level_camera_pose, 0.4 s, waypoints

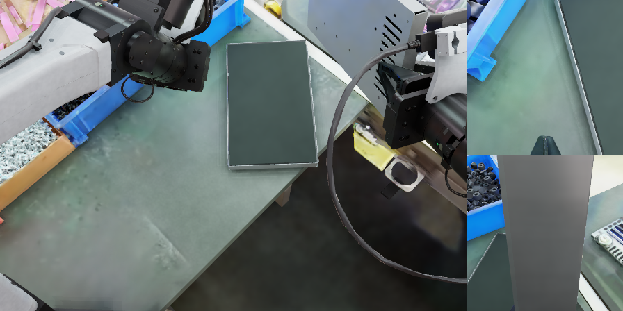R 156 453 289, -32 40 86, 95 10 31, 16. L -103 581 381, 16 90 41, 97 -5 -26, 0. Camera 697, -5 92 38, 100 6 0
R539613322468540586595510531016 L474645345516590541597495474000

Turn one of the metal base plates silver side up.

R539613322468540586595510531000 L491656370506588547600493500000
